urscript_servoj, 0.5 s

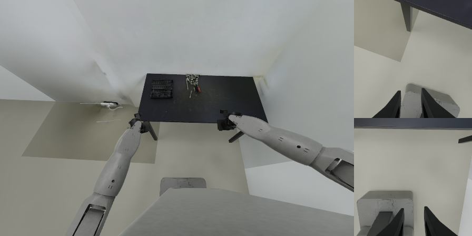R joints -33 -52 69 95 -110 -35 -52, 498 -246 190, 19 0 -98, 0 -100 0, 23. L joints -6 24 -10 -99 77 54 -59, 479 304 191, 29 9 -95, 30 -95 0, 22. Torso joints -37. Base. Head 0 63. Camera 162 57 976, 46 1 -89, 1 -100 -1
servoj([-0.5784, -0.9076, 1.2127, 1.6582, -1.9188, -0.6183, -0.9102]) # right
rq_move(190) # right
servoj([-0.1115, 0.4213, -0.1783, -1.7299, 1.3517, 0.9422, -1.0372]) # left
rq_move(192) # left
set_torso([-0.037])
set_base([0.000, 0.000, 0.0000])
set_head([0.0000, 1.0932])

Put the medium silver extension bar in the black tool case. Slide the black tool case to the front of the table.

rq_move(192) # right
rq_move(191) # left
set_base([0.025, 0.001, 0.0000])
